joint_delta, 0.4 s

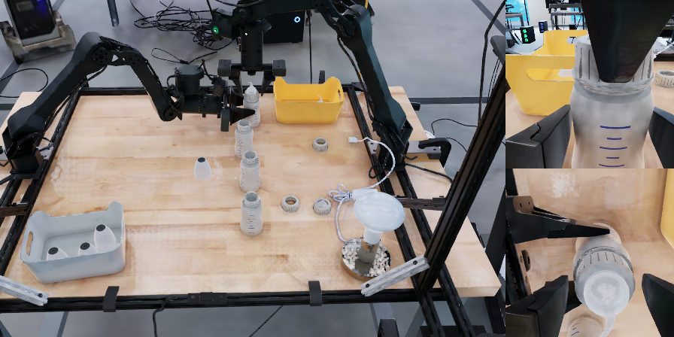R joints -29 121 103 -72 0 63, 204 -109 108, -1 -1 -100, -2 -100 1, 49. L joints 28 144 73 63 25 4, 205 -106 59, 4 -99 -10, -100 -4 0, 46. Camera -873 -73 813, 74 -3 -68, -3 -100 1

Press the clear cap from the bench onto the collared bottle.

R500499563438500504501 L500500500500500500454
